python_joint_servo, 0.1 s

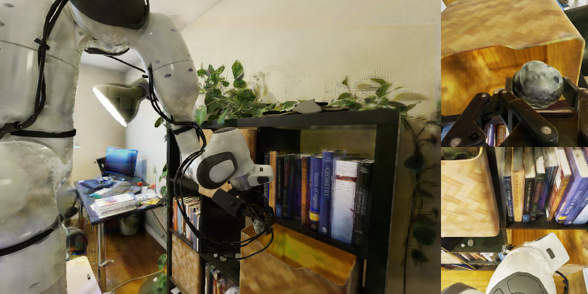R joints -18 7 1 -149 1 183 -1, 523 -166 358, 42 -13 -90, 30 95 0, 66. Camera 16 -450 653, 72 69 -7, 69 -73 2
arm.servo_j([-0.315, 0.121, 0.009, -2.599, 0.012, 3.201, -0.023])
arm.gripper.move(0.066)

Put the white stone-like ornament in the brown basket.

arm.servo_j([-0.310, 0.153, 0.001, -2.557, 0.029, 3.219, -0.034])
arm.gripper.move(0.026)
